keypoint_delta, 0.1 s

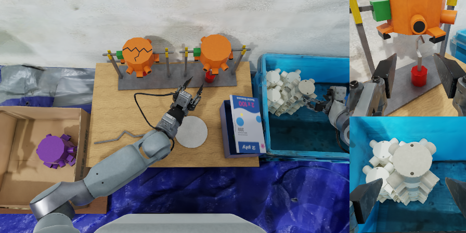R 521 890 343, 0 74 67, 100 0 0, 78. L 71 859 391, 49 15 86, 86 2 -50, 46. Camera 1184, -2 96 28, 100 2 0

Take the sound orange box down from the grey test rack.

R500500500495500500504500500 L506475491490494508495495500
